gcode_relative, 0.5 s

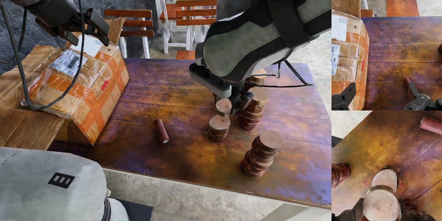R 367 -22 171, 2 -2 -100, 63 78 0, 59. L 350 339 385, 47 -1 -88, 0 -100 2, 88. Camera -38 25 617, 61 23 -76, 22 -97 -11

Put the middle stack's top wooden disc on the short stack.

T1 G91 G1 X-0.2 Y-0.1 Z-25.0 A-0.1 B0.1 C0.1 S18.5
